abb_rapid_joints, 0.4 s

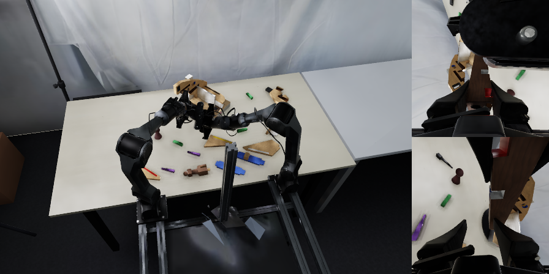R joints 48 103 -53 49 -13 -86, 341 26 136, 68 46 -57, 72 -31 62, 55. L joints -36 85 -62 17 31 67, 346 85 216, 64 -24 -73, -66 33 -68, 36. Camera -560 166 1146, 62 -12 -78, -18 -98 0
T_ROB_R: MoveAbsJ [48.2,103.1,-53.2,49.3,-12.9,-86.5], vmax, fine, tool0;
T_ROB_R: g_MoveTo 54.9;
T_ROB_L: MoveAbsJ [-36.0,85.0,-61.7,17.4,30.7,66.6], vmax, fine, tool0;
T_ROB_L: g_MoveTo 36.0;

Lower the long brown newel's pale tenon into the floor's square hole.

T_ROB_R: MoveAbsJ [47.3,103.8,-54.7,51.4,-15.0,-88.5], vmax, fine, tool0;
T_ROB_R: g_MoveTo 23.4;
T_ROB_L: MoveAbsJ [-38.0,84.1,-61.6,15.7,28.3,67.2], vmax, fine, tool0;
T_ROB_L: g_MoveTo 23.0;
